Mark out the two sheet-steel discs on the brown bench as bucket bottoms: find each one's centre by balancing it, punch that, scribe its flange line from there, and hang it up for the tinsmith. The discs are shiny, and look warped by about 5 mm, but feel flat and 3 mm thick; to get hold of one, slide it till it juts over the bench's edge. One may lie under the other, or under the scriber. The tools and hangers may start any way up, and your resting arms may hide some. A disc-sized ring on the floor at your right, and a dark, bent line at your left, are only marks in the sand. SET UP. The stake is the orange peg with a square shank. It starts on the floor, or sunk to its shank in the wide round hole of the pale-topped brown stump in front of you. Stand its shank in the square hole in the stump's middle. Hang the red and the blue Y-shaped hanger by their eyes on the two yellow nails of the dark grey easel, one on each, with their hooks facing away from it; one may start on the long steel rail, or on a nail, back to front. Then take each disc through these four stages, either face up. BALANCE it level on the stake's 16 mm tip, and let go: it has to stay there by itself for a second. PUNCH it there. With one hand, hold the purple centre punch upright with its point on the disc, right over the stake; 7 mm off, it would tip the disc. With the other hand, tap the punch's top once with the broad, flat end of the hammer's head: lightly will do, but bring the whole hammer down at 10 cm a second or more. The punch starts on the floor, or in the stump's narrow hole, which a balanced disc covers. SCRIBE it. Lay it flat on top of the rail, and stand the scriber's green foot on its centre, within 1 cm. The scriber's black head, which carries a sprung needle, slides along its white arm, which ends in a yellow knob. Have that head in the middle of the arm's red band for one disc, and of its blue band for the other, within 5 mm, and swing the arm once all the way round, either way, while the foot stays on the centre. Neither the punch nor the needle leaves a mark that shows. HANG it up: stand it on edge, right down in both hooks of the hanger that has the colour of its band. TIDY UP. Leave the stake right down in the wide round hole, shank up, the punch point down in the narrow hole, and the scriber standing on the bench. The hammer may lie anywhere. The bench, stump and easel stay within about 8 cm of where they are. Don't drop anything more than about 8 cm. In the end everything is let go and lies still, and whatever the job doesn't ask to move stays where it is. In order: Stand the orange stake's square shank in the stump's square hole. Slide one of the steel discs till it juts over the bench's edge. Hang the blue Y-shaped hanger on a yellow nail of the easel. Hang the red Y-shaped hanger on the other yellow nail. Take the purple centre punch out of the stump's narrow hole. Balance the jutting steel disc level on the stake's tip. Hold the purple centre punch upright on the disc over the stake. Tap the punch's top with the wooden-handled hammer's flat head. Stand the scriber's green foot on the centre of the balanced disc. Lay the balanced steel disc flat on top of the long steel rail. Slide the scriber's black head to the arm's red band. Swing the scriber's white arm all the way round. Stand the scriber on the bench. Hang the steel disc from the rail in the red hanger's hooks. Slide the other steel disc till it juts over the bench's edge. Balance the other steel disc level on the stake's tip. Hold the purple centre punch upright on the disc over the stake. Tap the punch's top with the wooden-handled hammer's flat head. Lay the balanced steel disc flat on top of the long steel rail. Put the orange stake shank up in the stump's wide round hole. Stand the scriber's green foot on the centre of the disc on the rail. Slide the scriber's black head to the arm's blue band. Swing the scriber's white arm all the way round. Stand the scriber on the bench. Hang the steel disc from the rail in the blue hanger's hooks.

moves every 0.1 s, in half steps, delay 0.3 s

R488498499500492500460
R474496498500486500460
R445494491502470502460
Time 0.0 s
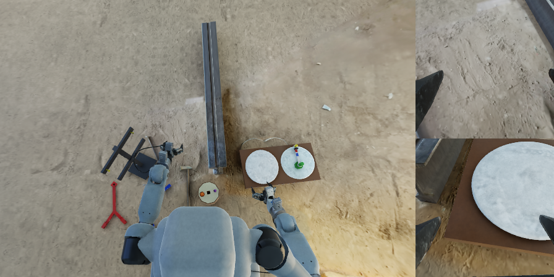C569 R570821302475563573595503530101e601721174 L438816369514557581599499484102e412772218

R419490489502458502468
R411490487502452502480
R407488488502450502490
R407492488502448502500
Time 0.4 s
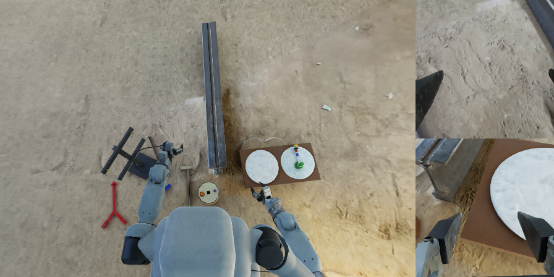C569 R562820301464562569590504544057e604720178 L438816369514557581599499484102e412772218

R405494490502448502500
R407502490502450502500
R407506490504450502500
R407514492504448502500
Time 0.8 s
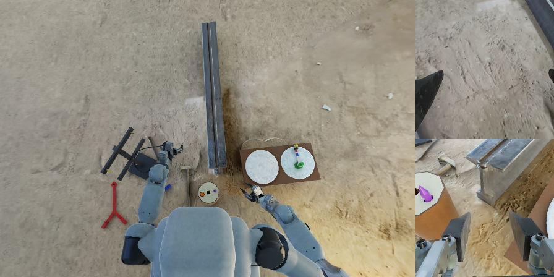C569 R540818298438561550565504576042e613721191 L438816369514557581599499484102e412772218

R407518494502448502500
R408526496502450502500
R408530496504450502500
R408532498504452504500
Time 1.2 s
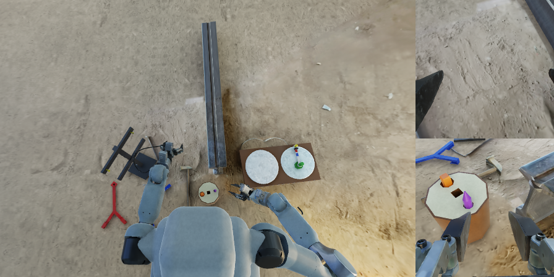C569 R523820295424559527537504593042e615730204 L438816369514557581599499484102e412772218

R410532498504454504500
R426530499502460502500
R440524500502466500500
R462518502502478500500
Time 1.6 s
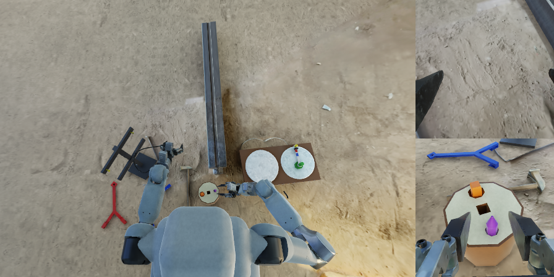C569 R502827292418557497497502600042e606748220 L438816369514557581599499484102e412772218

R474510502500488500500
R492508498
hold
hold
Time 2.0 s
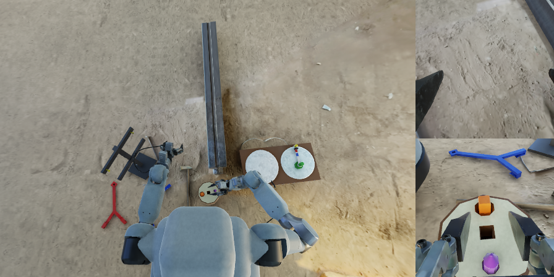C569 R493831291420557483480501598042e599756231 L438816369514557581599499484102e412772218

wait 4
R496506498500498502500
R490510497
R475518492500496502500
R465524488500494502500
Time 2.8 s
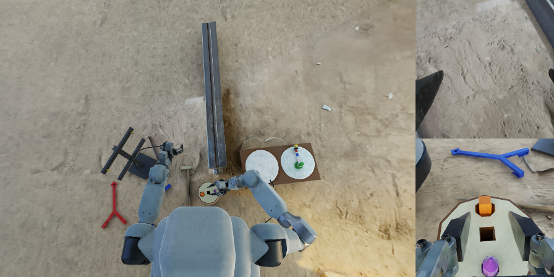C569 R493831291420557482479501598042e597757232 L438816369514557581599499484102e412772218

R459526489
R463526490500498500500
R469520492
R474516494
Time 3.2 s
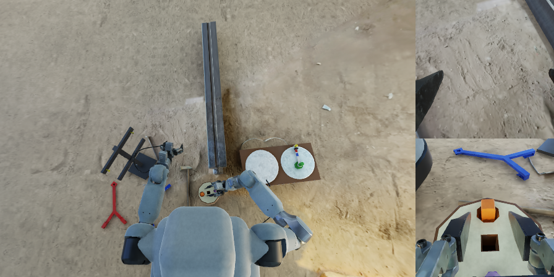C569 R487836289420556480476501597042e594760233 L438816369514557581599499484102e412772218

R482512497
R488506499
R494502502500500500460
R496500502500500500460
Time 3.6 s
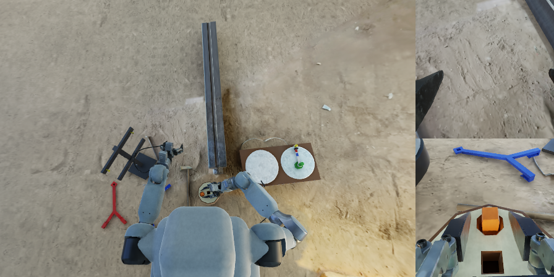C569 R482839287420556479475501597042e590762234 L438816369514557581599499484102e412772218

R498500502500500500469
R500500500500500500483
R500500500500500500483
R500500500500500500483
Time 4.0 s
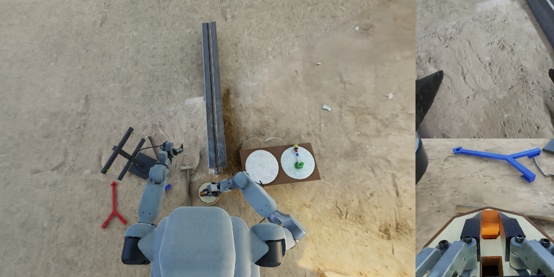C569 R481839287420556479475501597018e590763234 L438816369514557581599499484102e412772218

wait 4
R500488500
R500476500
R498444500
R496418500 Le472492506
R496402500 Le466490506
R496400500
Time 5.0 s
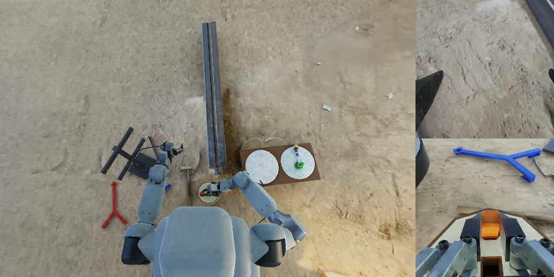C569 R481835287421557479476502597018e591762234 L438816369514557581599499484102e411772219

R496398500
R496398500
R496402502502500504490 Le470490508
R497406508502502506490 Le466488508
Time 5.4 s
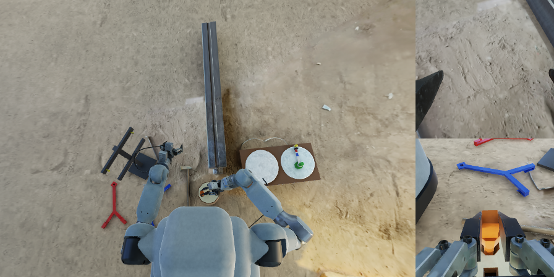C569 R481820288421557479476502597018e596758233 L438816369514557581599499484102e408771219

R504426526495512514490 L499486488502498498460
R508442540489518523490 L505470478506496494460
R519468555484526527490 L507436451511492485460
R524482565482532529490 L508410431517488479469
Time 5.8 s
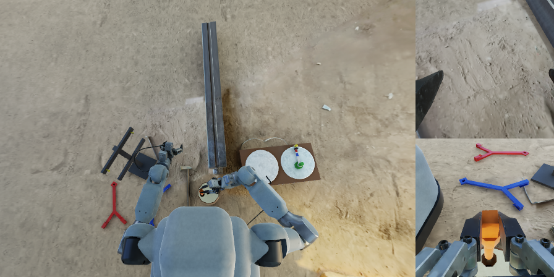C569 R481802289418554480478502597018e599756233 L438815369514557581599499484097e406770218

R524488567480534531490 L511400423518486473481e494468398
R524486565480532531490 L513406423516488469491e490460404
R524486567480532531490e478516475 L520424435512496465500
R524486567480534531490 L525438444510500461500
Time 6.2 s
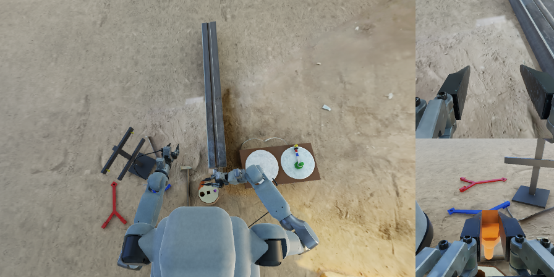C569 R484793301405531493497512599018e597757227 L440799358515545588599486491045e408767204

R524486565478532531490 L525458458507504455500
R524486565478532533490 L530474466507508451500
R524484567480532533490 L526484472505508450500
R524486565480532531490 L526492472503508450500e489484481
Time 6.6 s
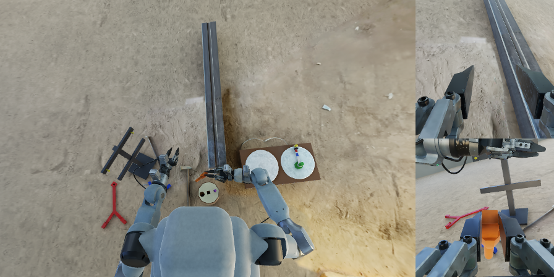C569 R488789314401509512514528595018e592761222 L446785347526532591591460488043e409762190

R524484565480532531490 L525490476503508450500e483486489
R526484565480532533490 L528494474503512452500
R524484563480532533490 L530492474503512450500
R524486561480532531490 L529494476503510450500
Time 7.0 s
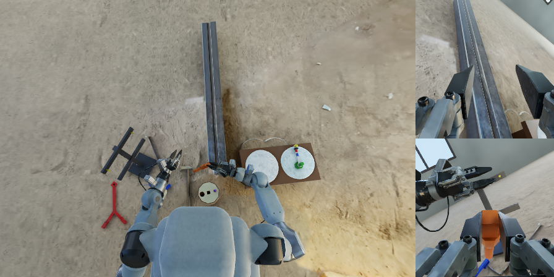C569 R492786326405492531525543587018e584765218 L452779343540516590573434480043e410759185

R519486551484526525490 L529496476503510450500
R517488541487520521490 L531498478501510448500e493506512
R514490527493514514490 L533508484499512450500e488510525
R509496517495510510490 L537522488497514452500
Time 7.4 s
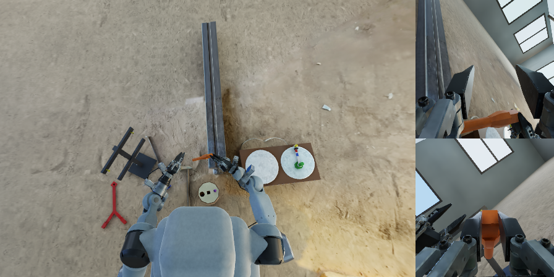C569 R497782339419477554531563572018e573770214 L460774337551492586539413469043e412760185

R506498508496504504490 L536546496493516452500
R504498502e514496503 L536560500489518453500
R504498502e518494505 L532578506485520455500e492530567
R498496500 L533586510483520457500e489530577
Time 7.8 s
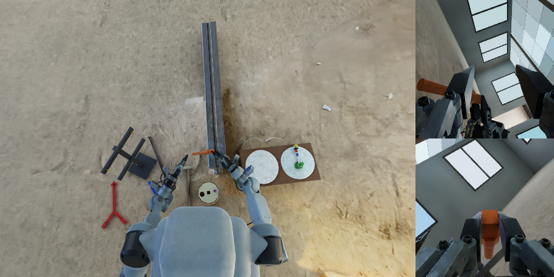C569 R498781343425474561530568567018e569771213 L467775334553472580503406466043e413763190

R498494502 L531586510484518467500
R502494502 L525574508486514473500
R502496502 L514552507489510481500
R500496500 L508538507491506489500e473504542
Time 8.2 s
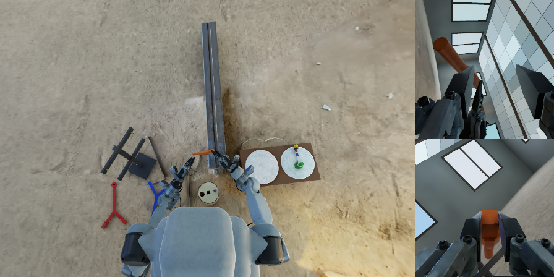C569 R499782343425474561531568566018e570770213 L474787334554462575470408475043e414769201

L500520506496502496500e466498528
Re510496503 L504516502
Re510496503 L498512502
L494510502
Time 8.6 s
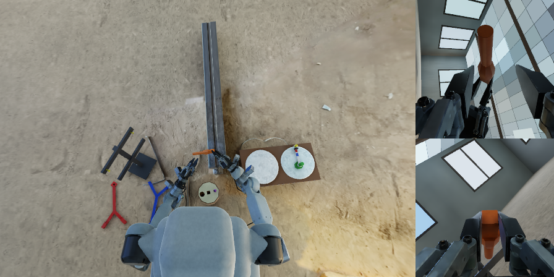C569 R499781343425474561531568567018e570770213 L476793335553459574459411480043e415771208

L494510502
L496508502
L498506502
L498504502
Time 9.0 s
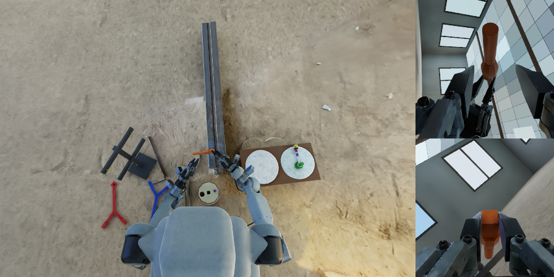C569 R499781343425474561531568567018e571770213 L476793335553459574459411480043e413771210

hold
hold
hold
hold
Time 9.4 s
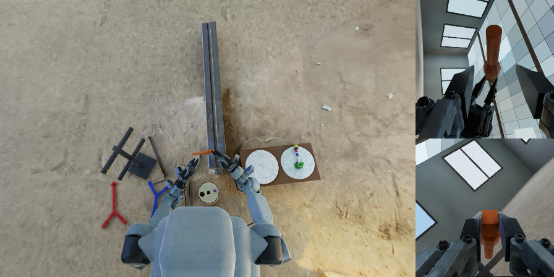C569 R499781343425474561531568567018e571770213 L476794335553460574460411481043e413771210

L500500504
L503498510500500498500
L507492520500500494500
L512486529500500494500e494504528
L518484531e488502531
L522484527
L519486521
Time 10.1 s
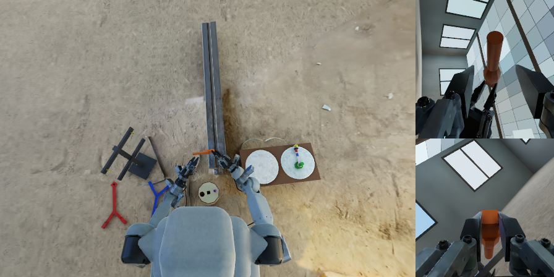C569 R499781343425474561531568567018e571770214 L477793339552459575457412481043e413772212

L515486517
L511488511
L506490508e487498515
L504494504500500498460e485498513
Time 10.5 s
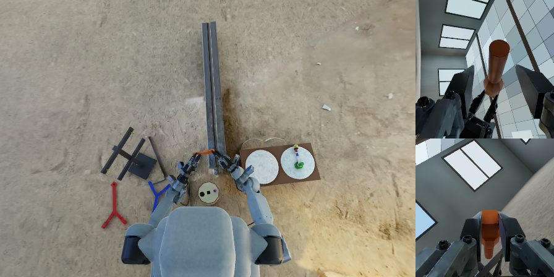C569 R499781343425474561531568567018e571770214 L480791343552459575458411481043e412772217

L506496500500500500460
L504496500500500498469
L502496500500500498485
L502498498500500498485
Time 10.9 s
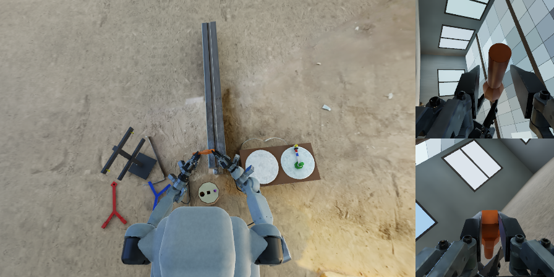C569 R499781343425474561531568567018e571770214 L481790345552459575458411481024e411772218

L502498498500500498485
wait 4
R500502500500500500523
R500502500500500500523
R500502500500500500520
R500502500500500500507
hold
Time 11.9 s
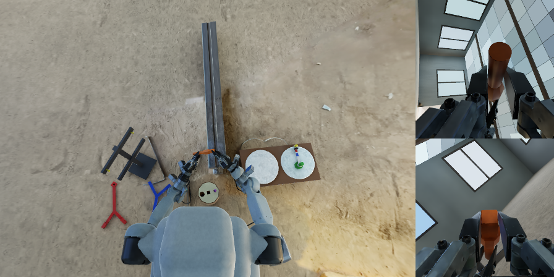C569 R499781343425474561531568567033e571770214 L481790345552459575457412482016e411772218

hold
hold
hold
hold
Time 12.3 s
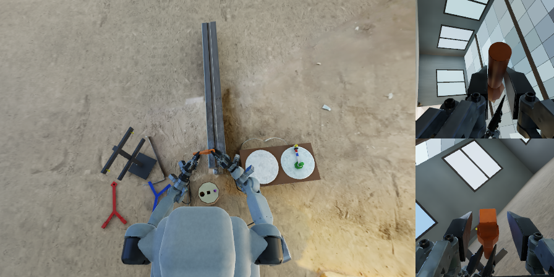C569 R499781343425474561531568567039e572770213 L481790344552459575457412481016e411772218

hold
R506502496
R511502491
R525508480
R536512474
R536512474
R531512476
R521510483
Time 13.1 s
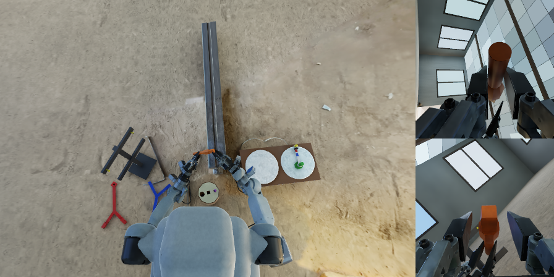C569 R502782340425473561530568567039e573769212 L481790344552459575457412481016e411772218

R515508489
R510502495
R506502498
hold
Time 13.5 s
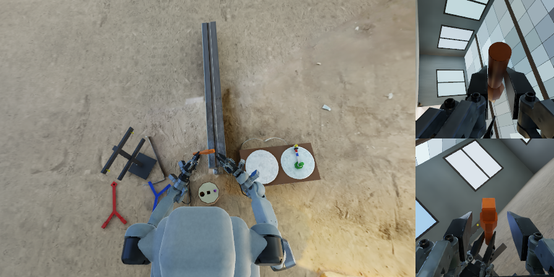C569 R506783337425473561530568567039e575767209 L481790344552459575457412481016e411772218

hold
R510506503502498494460
R516510505501494488460
R533520514504486474471 L502494496506504504490
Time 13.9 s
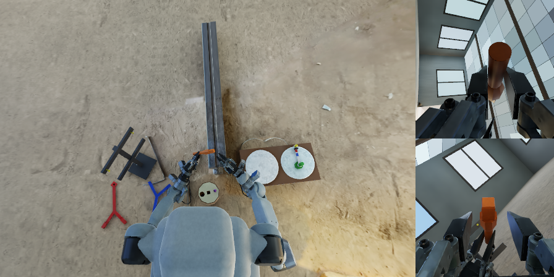C569 R507784336425474561530568567039e576767209 L481790344552459575457412481016e411772218

R543526519508480461491 L503488490512508507490
R556530527509476455500 L503476482523514513490
R554530525509476455500 L506466474533520516490
R556532527509476455500 L508462469537524520490
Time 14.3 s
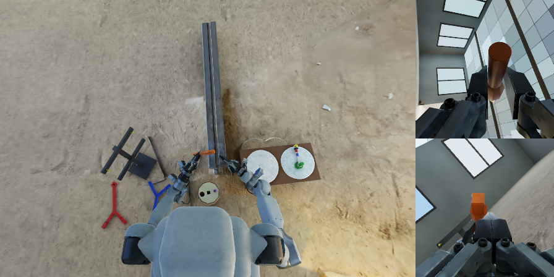C569 R511787337418483555534562571000e582765213 L481789343554458573458412480016e410772219

R554532525509476455500 L510462469539524522490
R556532529507476453500 L510458469541524521490
R556532527507476453500 L510458469539524522490
R556530527509474455500 L508458469539524522490
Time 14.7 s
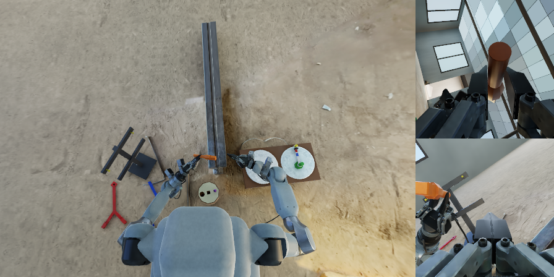C569 R523795342408512537538543582000e597757228 L484781335571450549466414462016e402769228

R556530527509474455500 L508456467541524519490
R556530529509476455500 L510454467541526519490
R556528529509476455500 L510454467541526519490
R556528527509476455500 L510460469541524519490
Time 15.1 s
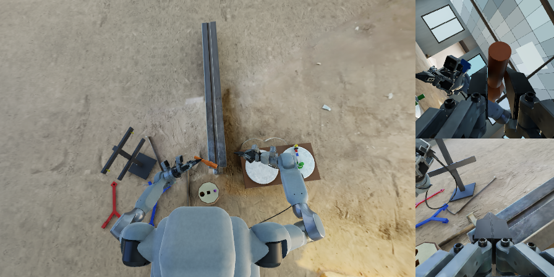C569 R533802345410537523534528590000e605750240 L486775328584451525470421446016e395766237

R556528527509476455500e516454561 L510470467541524519490e464460560
R554528527509476455500e514454559 L510486465541526519490e468458564
R556530525507474453500 L510498465541526521490
R554530525507474455500 L512512467541526521490
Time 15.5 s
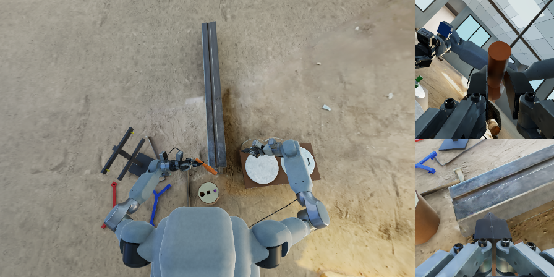C569 R546809350426566510523511597000e608742254 L488768319593463493469437429016e387759250

R552528527509474455500 L510524465541526521490
R552528525509476455500 L510542463541526521490
R552528525509474457500e499466544 L512552463541526521490
R550528525507474457500e497466542 L510560465540526524490
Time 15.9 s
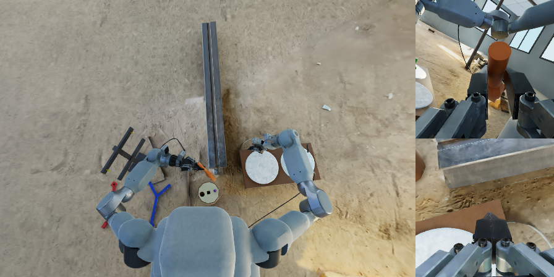C569 R558816355451587503507500600000e609735264 L490771312593484467464455419016e382749262

R556530525507474453500 L510558469539524520490
R545532521508478461500 L514558467539524520490
R533534518506482470500 L514558467539526520490e499462542
R517536509503490482500 L514556467541526517490e499456546
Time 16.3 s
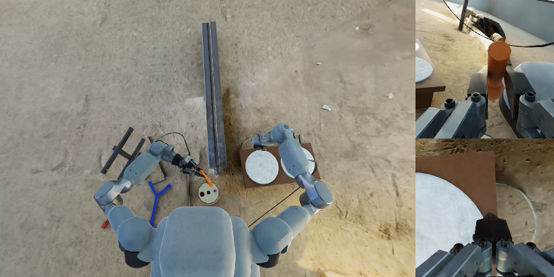C569 R570823360481598502488496599000e608731272 L491784304586511450454472416016e380742272

R502534504502496494500 L510562465541526521490
R502526502e498496508 L510560463539526522490
R504520498e500492506 L514556463539526520490
R504508502 L516552469533522514490
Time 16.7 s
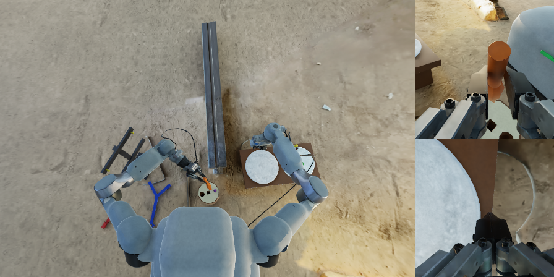C569 R574828362494600504479495598000e605730275 L492797298574536443444487418016e381737278

R502500504 L514550471527518510490e510484525
L509542485514510507490e509486521
L504532494504504504490
L502524504
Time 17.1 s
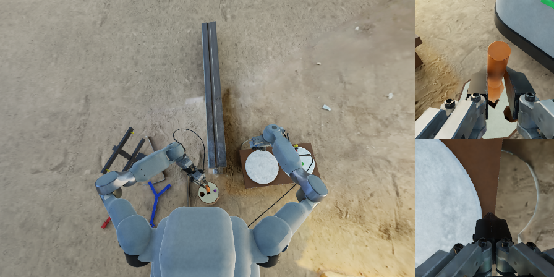C569 R575832362495600504479495598000e605730276 L494810291558560445432499427016e382735281

L500518504
Re504490504 L502508502
Re504490504 L502502504
R504500500 L502500504
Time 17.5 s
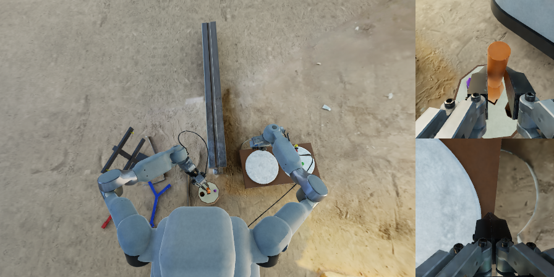C569 R575832362495600504479495598000e605730276 L494816290555563446430500429016e383734284

L502500504
L504500504
L504500504
hold
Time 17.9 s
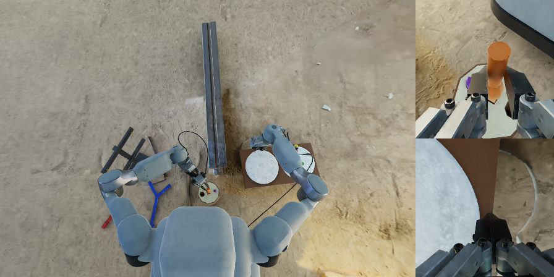C569 R574832362495600504479495598000e605729277 L494816290555563446430500429016e384735284

hold
hold
hold
L500504498
L500508498
